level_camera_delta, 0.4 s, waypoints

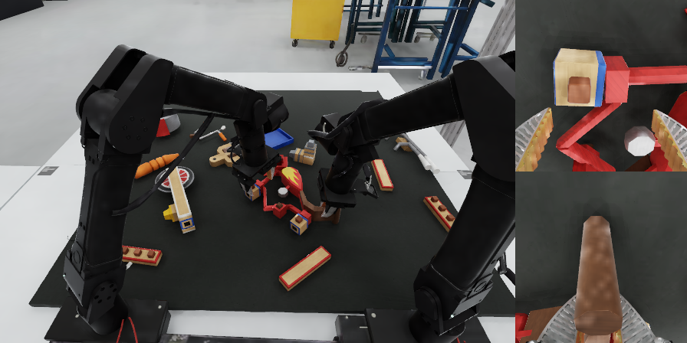R 157 512 447, -15 99 5, -1 5 -100, 14. L 1 497 529, 12 99 11, 69 -16 71, 66. Camera 566, -1 66 76, 100 1 0

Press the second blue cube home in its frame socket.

R501499502501501500486 L497520498498500502500
